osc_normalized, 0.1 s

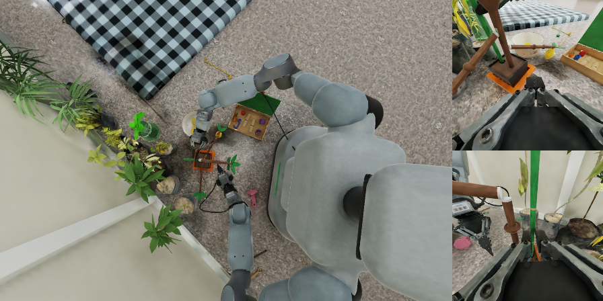R 456 -40 201, 12 94 -32, 99 -12 2, 9. L 340 -26 117, 49 -71 -50, -82 -57 0, 0. Camera 286 -44 1251, 2 -6 -100, -99 -15 -1

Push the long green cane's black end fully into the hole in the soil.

[0.011, -0.002, 0.000, -0.002, -0.002, 0.110, 1.00, 0.000, 0.000, 0.000, 0.000, 0.000, 0.000, 1.00]
